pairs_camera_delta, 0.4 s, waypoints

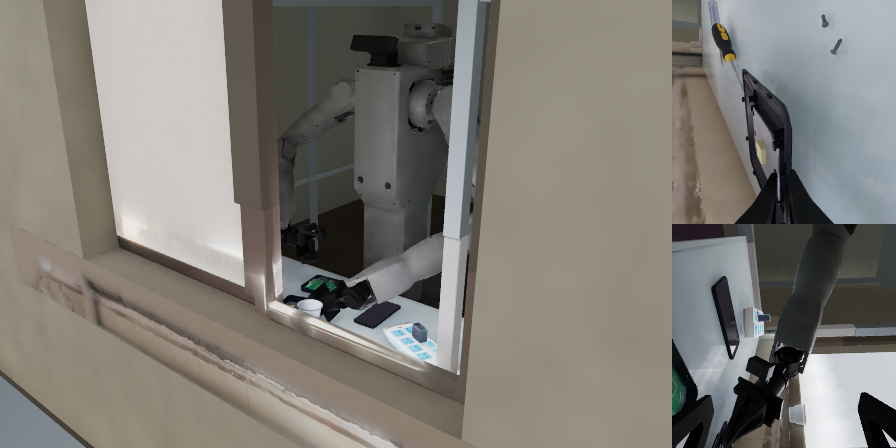R -52 81 1998, 72 24 -65, -2 -93 -37, 89. L -90 256 1812, -71 27 65, 48 87 15, 7. Camera 888, 0 -94 -34

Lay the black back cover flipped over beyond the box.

R: position x=+0 y=+0 z=+1 rotation rx=+0.2 ry=+0.2 rz=+0.1 grip=+1 | L: position x=+0 y=+8 z=-13 rotation rx=-6.6 ry=-0.8 rz=+3.0 grip=-7
